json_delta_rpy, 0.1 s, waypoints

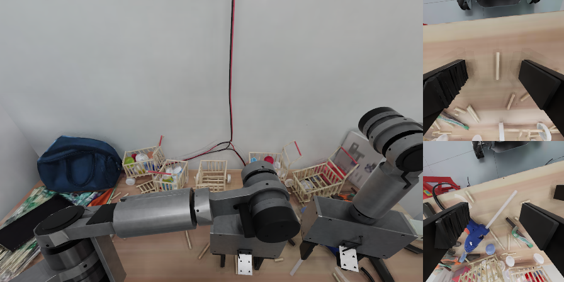R 568 -254 83, -1 1 -100, 24 97 0, 72. L 580 -75 26, -1 -1 -100, 7 100 -1, 72. Base. Camera 397 1 524, 80 -1 -60, 0 -100 1

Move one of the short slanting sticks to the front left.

{"right": {"position": {"x": -0.5, "y": -0.6, "z": 0.6}, "rotation": {"roll": 0.2, "pitch": 0.0, "yaw": -0.4}}, "left": {"position": {"x": 2.4, "y": 2.1, "z": -3.5}, "rotation": {"roll": -0.1, "pitch": 0.4, "yaw": 0.8}}, "base": {"forward": -0.8, "left": 0.0, "turn_left": 0.0}}
